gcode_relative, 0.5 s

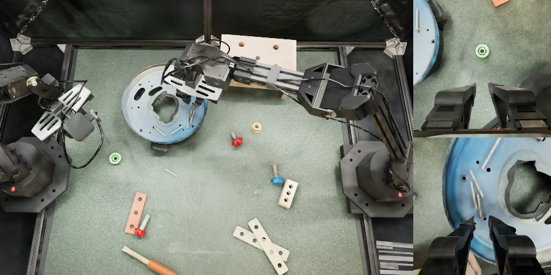R 198 37 71, 1 0 -100, 39 92 1, 17. L 92 306 117, -17 -21 -96, -79 61 0, 15. Camera -181 -7 887, 32 0 -95, 2 -100 0

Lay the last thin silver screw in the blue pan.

T1 G91 G1 X-14.7 Y5.4 Z35.7 A0.2 B-1.5 C6.8 S16.4
T2 G91 G1 X0.0 Y0.0 Z0.0 A0.0 B0.0 C0.0 S16.2
